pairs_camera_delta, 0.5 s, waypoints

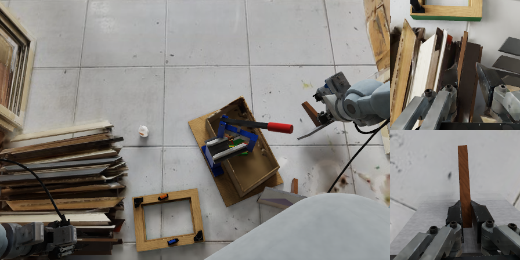R 389 -35 1206, -5 13 99, 86 -49 11, 12. L -292 294 1034, 49 23 84, 18 91 -36, 23. Camera 1190, 0 -37 -93

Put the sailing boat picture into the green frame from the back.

R: position x=-11 y=-10 z=+4 rotation rx=+13.7 ry=-2.0 rz=+14.1 grip=-12 | L: position x=+0 y=+1 z=+0 rotation rx=-0.1 ry=-0.1 rz=+0.0 grip=-1
